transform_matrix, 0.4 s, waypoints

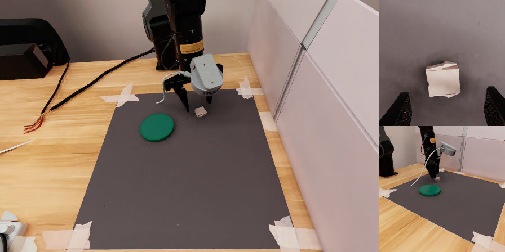R 232 103 34, 19 8 -98, 42 -91 1, 55. Camera 580 120 370, -62 -8 -78, -3 100 -8
matrix: 0.887 0.420 0.194 0.232 0.412 -0.908 0.080 0.103 0.210 0.009 -0.978 0.034; gripper: 0.055

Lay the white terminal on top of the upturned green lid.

matrix: 0.878 0.432 0.205 0.237 0.423 -0.902 0.090 0.110 0.224 0.008 -0.975 0.038; gripper: 0.054
